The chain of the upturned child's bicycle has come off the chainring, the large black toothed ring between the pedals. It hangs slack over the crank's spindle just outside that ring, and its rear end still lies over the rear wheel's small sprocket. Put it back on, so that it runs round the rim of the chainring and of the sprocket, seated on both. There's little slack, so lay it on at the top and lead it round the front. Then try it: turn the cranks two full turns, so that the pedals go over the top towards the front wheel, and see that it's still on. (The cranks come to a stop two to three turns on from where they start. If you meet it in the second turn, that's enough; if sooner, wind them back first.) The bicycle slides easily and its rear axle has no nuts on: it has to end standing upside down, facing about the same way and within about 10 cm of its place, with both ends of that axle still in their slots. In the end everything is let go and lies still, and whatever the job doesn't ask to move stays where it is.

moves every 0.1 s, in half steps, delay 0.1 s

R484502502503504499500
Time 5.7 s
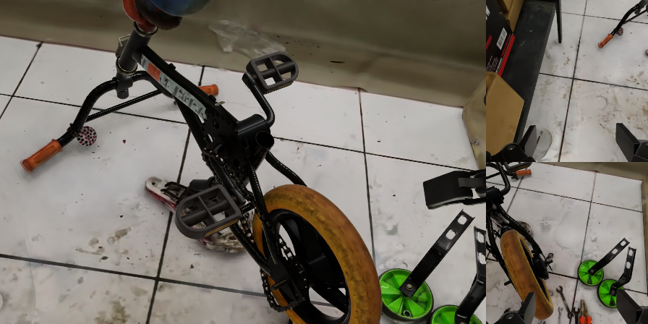C547 R585625358495588546599498515088 L394624333497588548599498510087

R468506504505508498500
R432512509513518495500
R400518513521526491500
R361524519529536488500
R331528522536542486500
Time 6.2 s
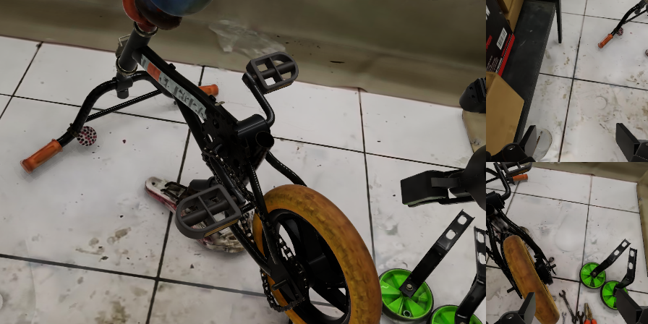C547 R578627359500587550600495509088 L394624333497588548599498510087

R311530524542548487500
R297530525545550484500
R289532524547552485500
R285532525548552483500
R285532525550552484500
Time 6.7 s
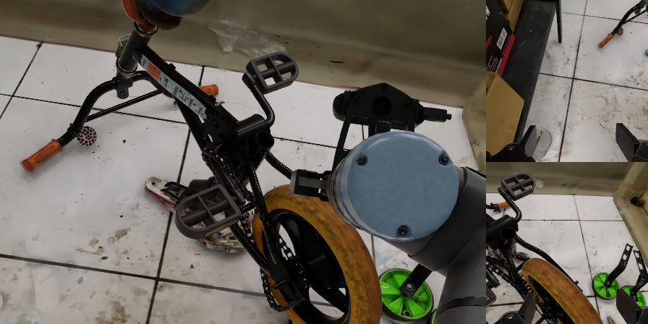C547 R551632363522575563597488481088 L394624333497588548599498510087

R287536525548552483500
R292544528548552483500
R298552530547552485500
R307566534545552484500
R316578537545552484500
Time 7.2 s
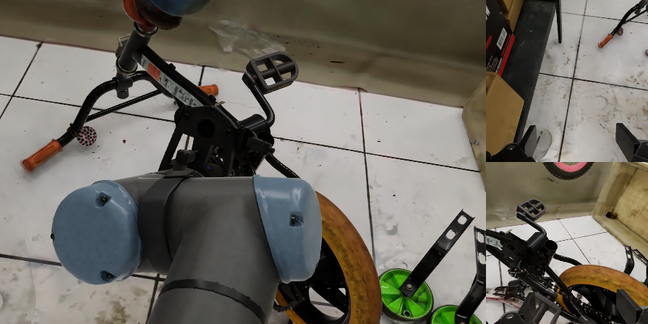C547 R520638367547555569586487451088 L394624333497588548599498510087

R334590541544550483500
R351596543541548484500
R376592540536542486500
R399584537531538487500
R426568528523528490500
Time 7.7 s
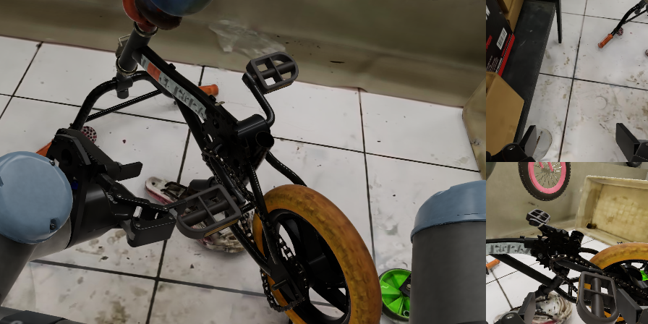C547 R495650373568536564570494429088 L394624333497588548599498510087

R446552521518522492500
R466534514510514496500
R479520509507508499500
R490510504
R495506502
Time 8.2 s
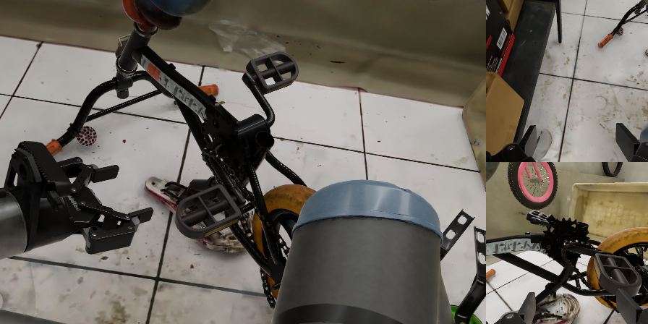C547 R487657376576528559562498422088 L394624333497588548599498510087

hold
hold
hold
hold
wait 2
R508518507505496483460
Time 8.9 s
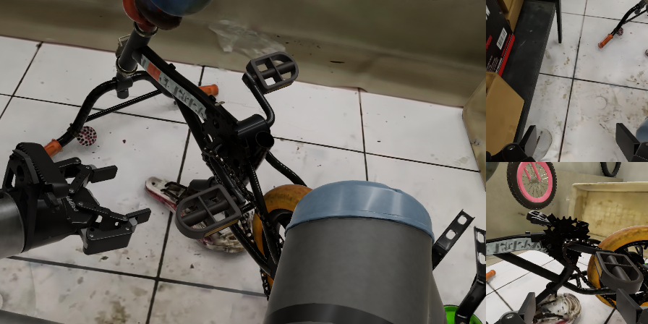C547 R487658376576528559562499421088 L394624333497588548599498510087

R513536516510494465460
R527560530520488441460
R539578542526484420490
R561570553528482416460
R576558561527482418463
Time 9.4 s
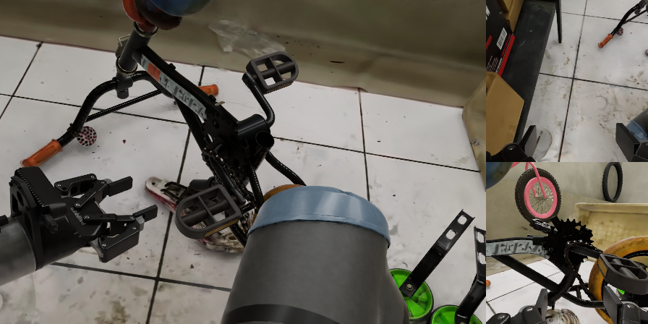C547 R490664379578507563563491423057 L394624333497588548599498510087

R589536567523484427477
R597520570519486437480
R592508566513490451485
R587502561511492463495
R573498554505494476500
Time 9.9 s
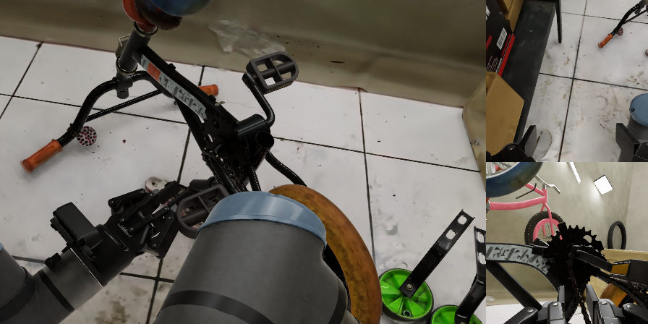C547 R503669389569472567563478425027 L394624333497588548599498510087

R563496547503496486500
R551496540501498492500
R542496534
R529496525
R517498516
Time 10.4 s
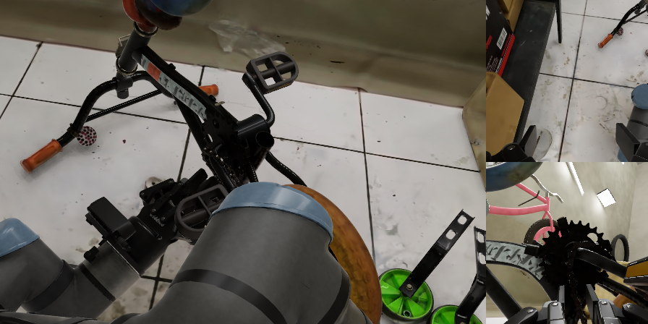C547 R512669396565465567562474426027 L394624333497588548599498510087

R510500508
R505500504
hold
hold
hold
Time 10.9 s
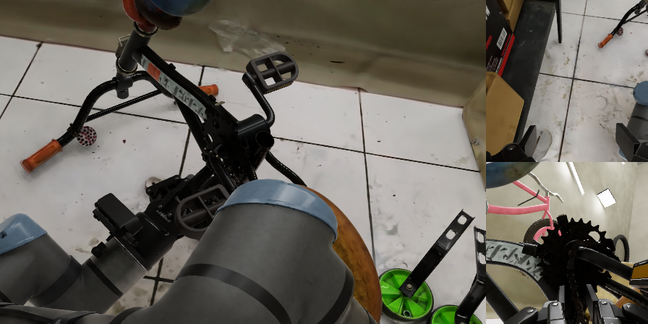C547 R514668397565465567562474426027 L394624333497588548599498510087

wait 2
R499498502504498495473
R497494503508496490473
R499496502507496492473
R497496501507498494490
R485490516502500505482
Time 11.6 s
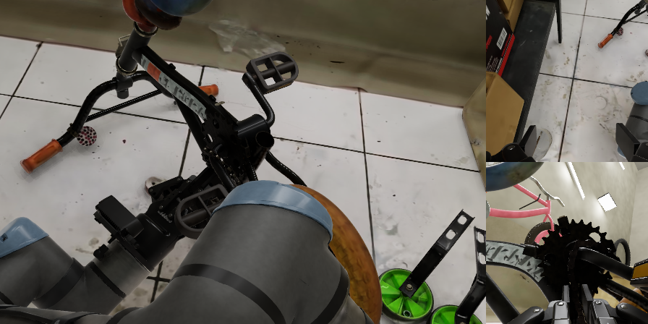C547 R514668397563462567562473426013 L394624333497588548599498510087

R471482529498504514491
R461466542503504536491
R454452550508506555492
R460436546521504576492
R467424543535502590492
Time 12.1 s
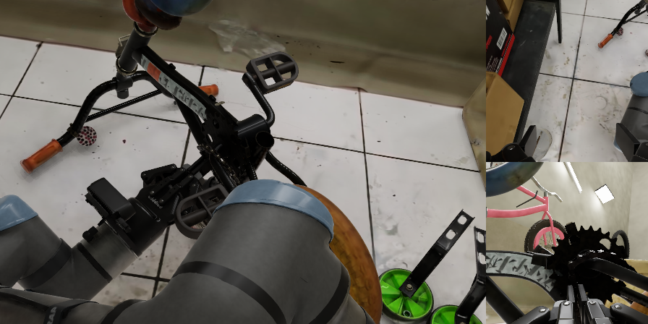C547 R510665402568468566564482425009 L394624333497588548599498510087

R479420530547500597492
R489420521559498600492
R497422512568498599492
R502426505572496599492
R510430497576496596492
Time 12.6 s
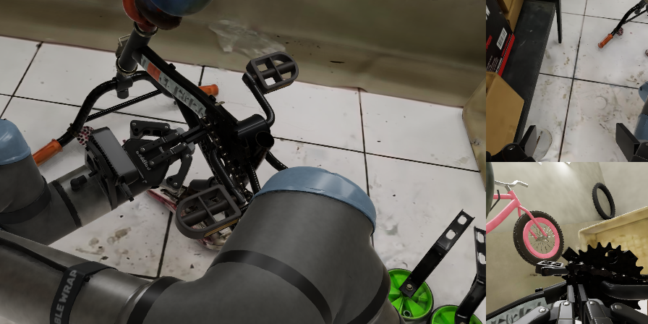C547 R507654406579489561561532427009 L394624333497588548599498510087

R514434493578498594492
R521440487581498593492
R525444482581498593492
R527448476582498592492
R529452471582498592492
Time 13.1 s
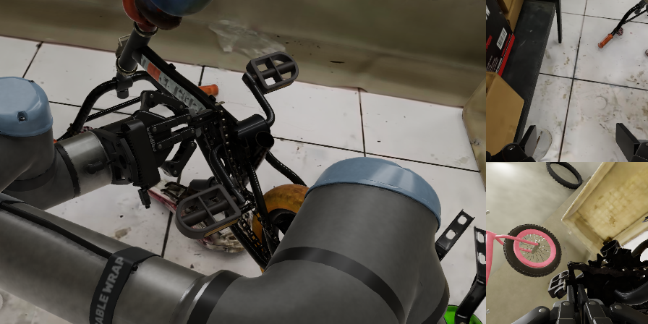C547 R510645405579504561533581452009 L394624333497588548599498510087

R533460466582496592492
R537466463582496592492
R541476458582494592492
R542484455580492591492
R538490459568492577492
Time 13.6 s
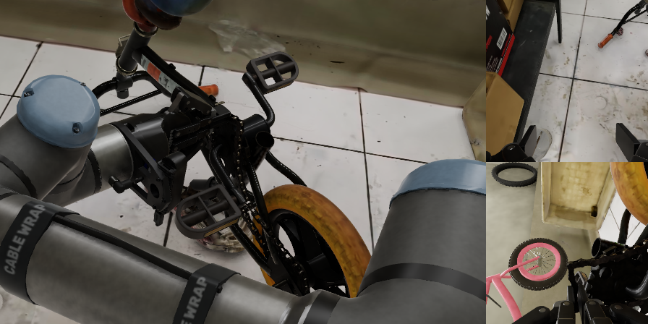C547 R515639400574513566489599492008 L394624333497588548599498510087

R534494464556494564492
R523496475538496544492
R513498484524498527492
R506498490513498516492
R502498494507498509492
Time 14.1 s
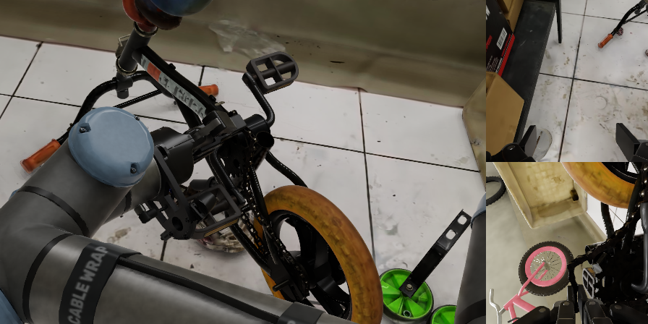C547 R520639395567516572460590517008 L394624333497588548599498510087

hold
hold
hold
hold
hold
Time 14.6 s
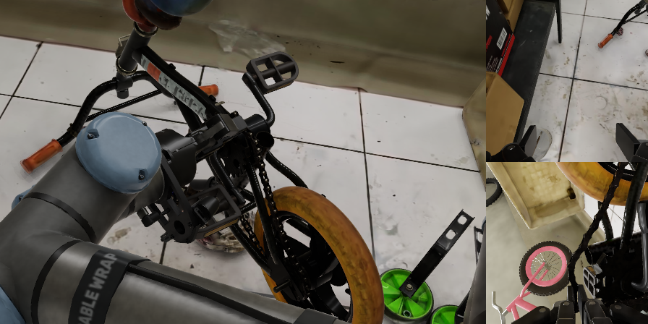C547 R520639395566516573457588519008 L394624333497588548599498510087

hold
hold
hold
hold
hold
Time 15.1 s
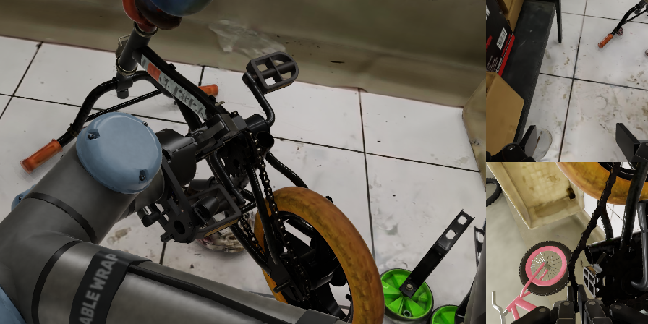C547 R520638395566517573457588519008 L394624333497588548599498510087

hold
hold
hold
hold
hold
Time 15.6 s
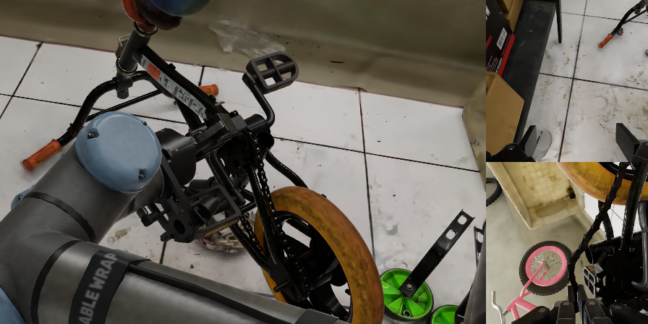C547 R520638395566517573457588519008 L394624333497588548599498510087

hold
hold
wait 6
R495496511486498492492
R488492523471496486492
R482492534455494477492
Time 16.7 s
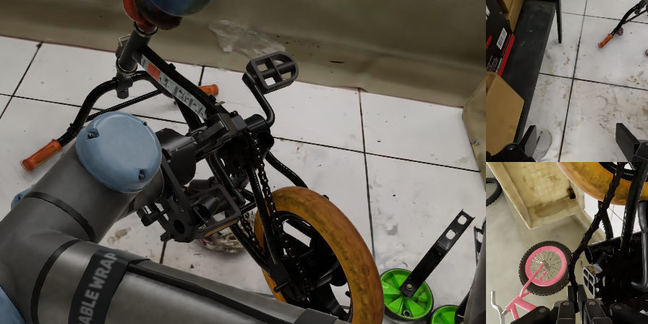C547 R520638395566517573458589518008 L394624333497588548599498510087

R475492540446494469492
R470498542437494464492
R467504543433496458492
R466510542429496452492
R466516542428498449492
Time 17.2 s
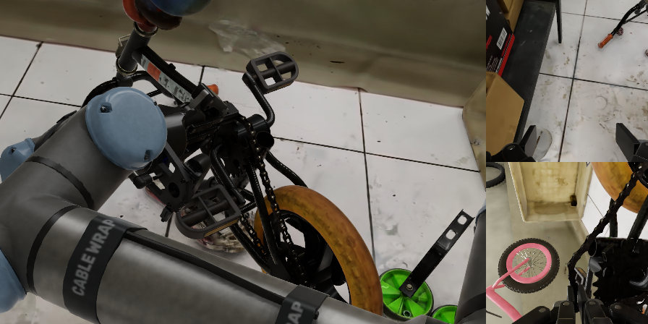C547 R516638401568526568473596490008 L394624333497588548599498510087

R465522538427498446492
R466526536426498444492
R467530532424498443492
R469534528421498444492
R472538525419498443492
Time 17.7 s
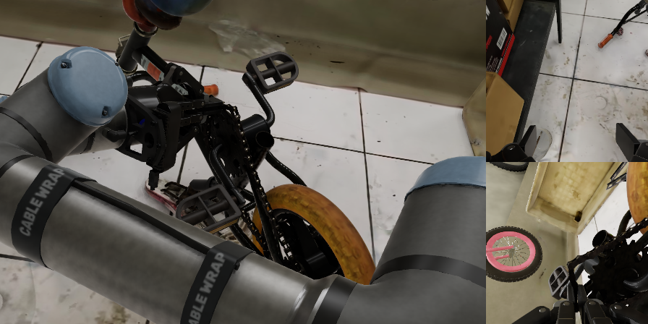C547 R511641406576530558500589454008 L394624333497588548599498510087

R475542524419496443492
R476546521418494441492
R478548517419492439492
R480550511421486435492
R482550508421482433492
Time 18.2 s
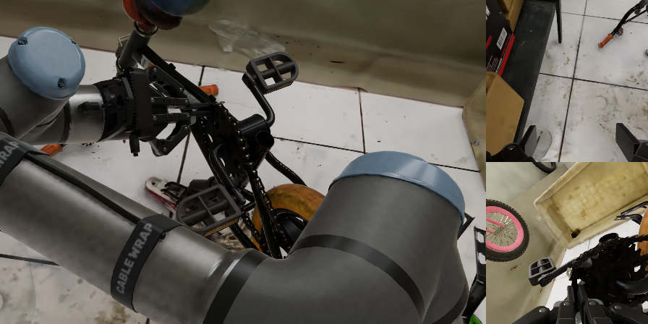C547 R508648410584528547524558422008 L394624333497588548599498510087

R486546503431480442492
R488540502439478447492
R489528500459484464492
R494518500473488476492
R494512500486492488492
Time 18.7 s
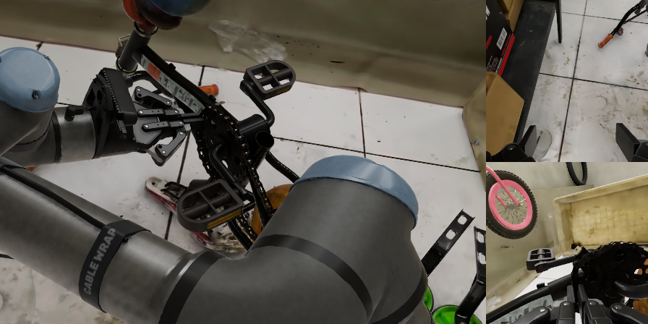C547 R506654410586519547543520412008 L394624333497588548599498510087

R496506498492496493492
R496504500
hold
hold
hold
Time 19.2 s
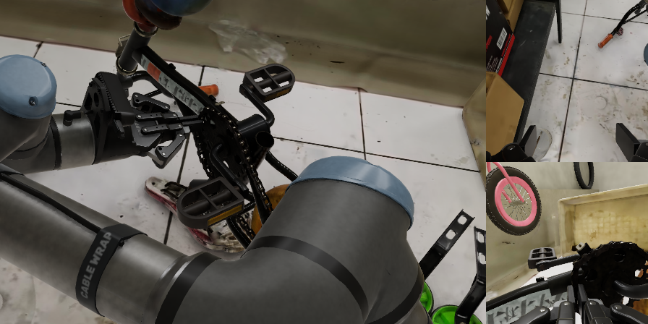C547 R506655410586517548546513412008 L394624333497588548599498510087

hold
hold
hold
hold
hold
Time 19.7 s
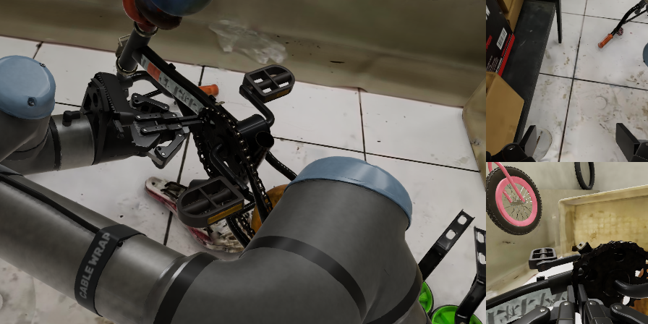C547 R506655410586517548546513412008 L394624333497588548599498510087

R499506497493494491492
R499512497484488481492
R500520496473484470492
R500524496468480463492
R502526494462480461492
R503526493458480459492
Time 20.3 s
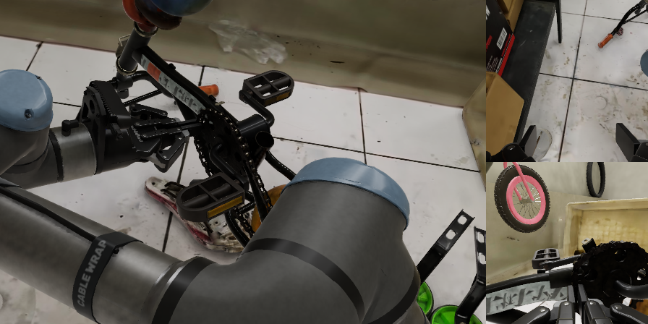C547 R505657410585512552552499415008 L394624333497588548599498510087

R506526491456482459492
R507524492455484458492
R510524491452486459492
R511524489450488458492
R512524487448488459492
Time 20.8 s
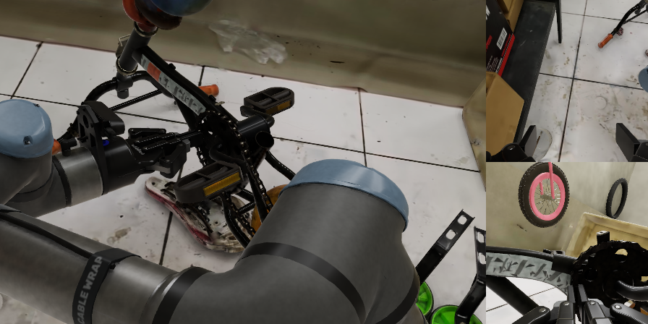C547 R506662409582507557556467424008 L394624333497588548599498510087

R512522486448488459492
R512520487452490463492
R512518487456490465492
R508512490469494476492
R507506494480496485492
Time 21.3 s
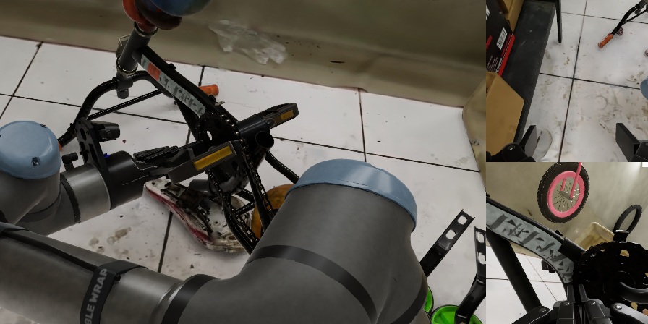C547 R508666407579505560550438440008 L394624333497588548599498510087

R503502497490498492492
hold
hold
hold
hold
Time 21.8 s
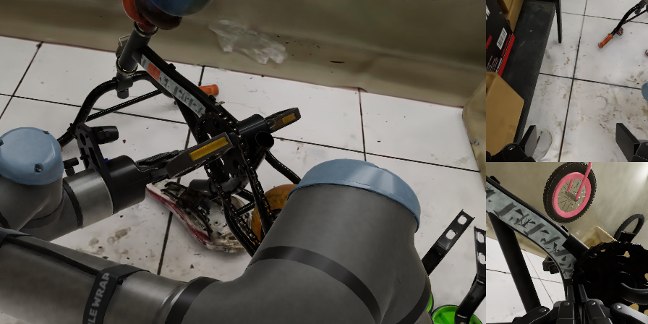C547 R508666407579505561547432445008 L394624333497588548599498510087

hold
hold
hold
R501498498499500502532
R500498500499500502532
R500500500500500500532
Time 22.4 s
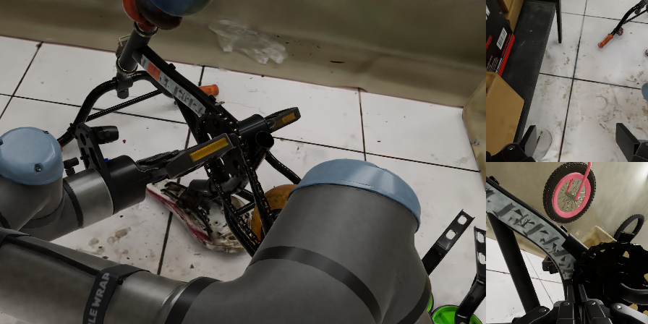C547 R508666407579505561548432444008 L394624333497588548599498510087

R500500500500500500532
R500502500500500500526
R500502500500500500511
hold
hold
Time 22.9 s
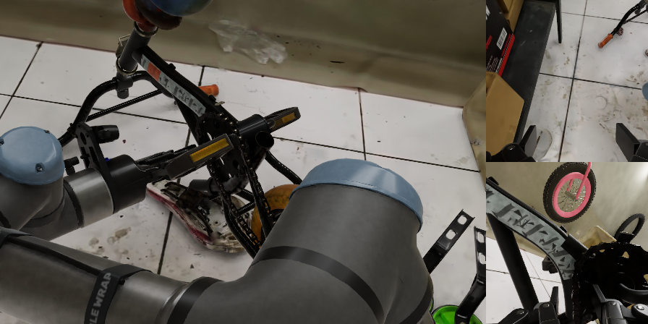C547 R508666407579505561548432445040 L394624333497588548599498510087

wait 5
R487500488
R475500477
R459496464503500503500
R450492454508500507500
R434480430524498525500
R421468412539498542500
R411456390556498559500
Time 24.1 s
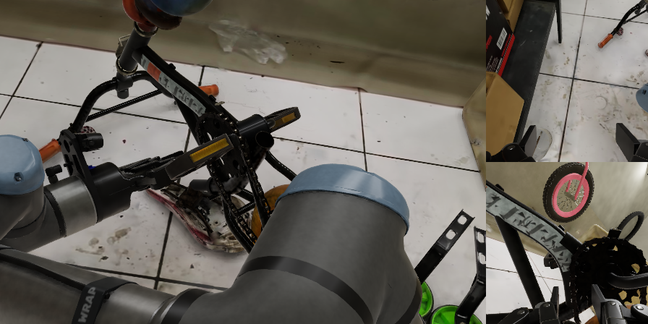C547 R502666401578506562550436442040 L394624333497588548599498510087

R403446376566498572500
R416432373573500580500
R434422371579500582500
R470406382579504582500
R504394394576508578500
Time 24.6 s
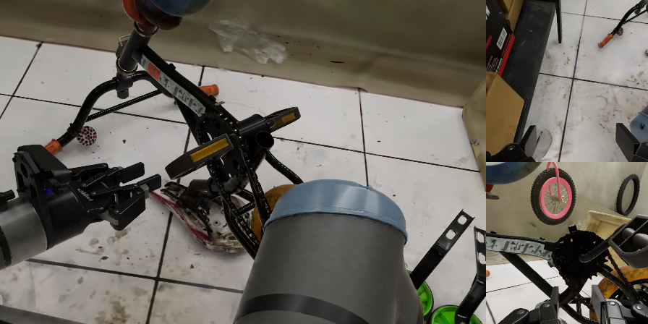C547 R489657383575512565566480428040 L394624333497588548599498510087

R529396413567510568500
R542402429558510558500
R539422447545508544500
R533440462534506533500
R522460477521504522500
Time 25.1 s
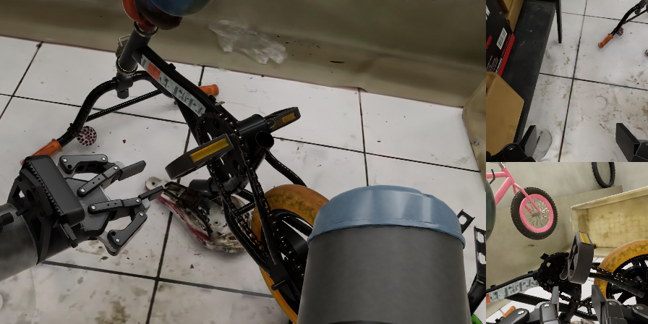C547 R492643370573515567562527426040 L394624333497588548599498510087

R514476486514502514500
R509486493508502507500
R504492495
R503494497
R503496499
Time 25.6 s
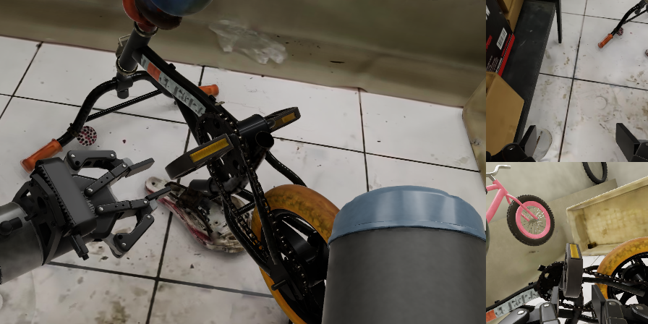C547 R494640368573515567559537428040 L394624333497588548599498510087

hold
hold
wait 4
R511502511507498505505
R521504522513498510505
R534506533513498510505
